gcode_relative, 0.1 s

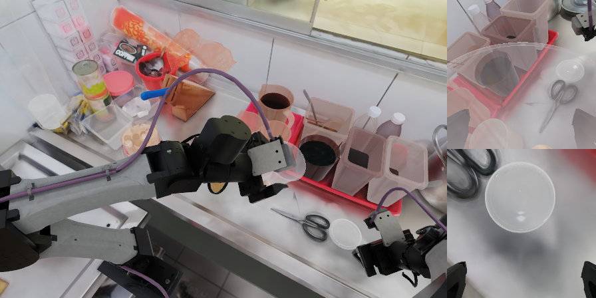R 305 -280 78, 30 29 -91, 71 -70 1, 89. L 274 1 287, 66 -58 -48, -74 -61 -28, 80. Camera -60 -49 767, 54 29 -79, 48 -88 0

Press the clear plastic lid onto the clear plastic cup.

T1 G91 G1 X0.0 Y0.0 Z0.0 A0.0 B0.0 C0.0 S89.6
T2 G91 G1 X-2.3 Y-1.3 Z-1.6 A-1.1 B3.2 C1.3 S77.2
